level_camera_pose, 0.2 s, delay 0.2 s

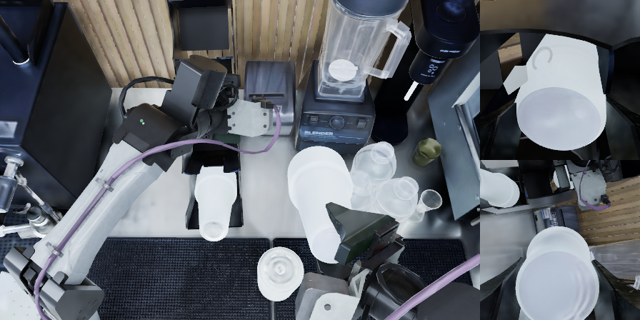R 98 485 143, -69 33 64, 22 -75 62, 56. L -73 636 445, 30 66 69, 2 72 -69, 67. Camera 948, -1 89 45, 100 2 0
R524621286431533564522425562056 L482659361530566569502572431067

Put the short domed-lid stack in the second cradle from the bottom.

R524621286431533564522425562015 L480645351527557578525574437026
